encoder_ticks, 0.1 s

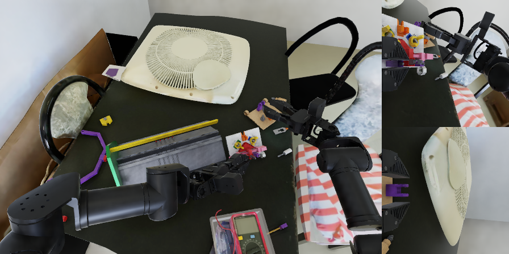R joints -23 -26 -2 -68 -15 10 41, 684 -321 70, 84 47 -27, 49 -87 1, 41. L joints -73 33 -106 -106 27 16 13, 452 -151 71, 50 -79 -37, -72 -14 -68, 11. Camera 142 78 750, 57 -8 -82, -13 -99 0
1789,1752,2030,1279,1873,2158,2509,41,1215,2422,847,842,2356,2228,2201,11

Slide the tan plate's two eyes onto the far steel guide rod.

1789,1752,2030,1279,1873,2158,2509,42,1215,2427,846,840,2354,2228,2202,0
